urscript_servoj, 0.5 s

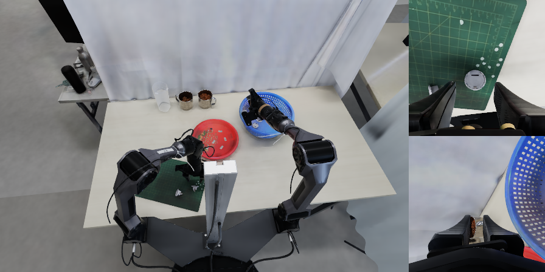R joints 5 101 -61 -38 -13 -75, 503 -221 214, 87 21 -44, -33 -42 -85, 18. L joints -47 110 -66 -10 62 -32, 185 56 64, -23 3 -97, -15 -99 1, 49. Camera -161 35 972, 53 -3 -85, -6 -100 0
servoj([0.0836, 1.7629, -1.0570, -0.6557, -0.2248, -1.3158]) # right
rq_move(210) # right
servoj([-0.8141, 1.9122, -1.1472, -0.1744, 1.0764, -0.5563]) # left
rq_move(129) # left

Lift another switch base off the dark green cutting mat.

servoj([0.0812, 1.7516, -1.0516, -0.6774, -0.2682, -1.2979]) # right
rq_move(207) # right
servoj([-0.8181, 1.9081, -1.1175, -0.1996, 1.0651, -0.5666]) # left
rq_move(127) # left
